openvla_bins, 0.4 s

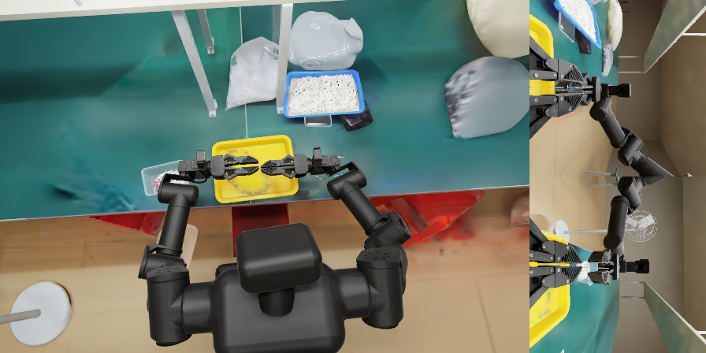R -2 -35 1139, -100 7 -1, -7 -95 30, 5. L -33 -41 1107, 100 -7 2, 7 95 -30, 19. Camera 1231, -1 -30 -96

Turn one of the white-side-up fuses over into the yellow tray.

125 128 128 128 128 128 3 130 128 129 128 127 128 44
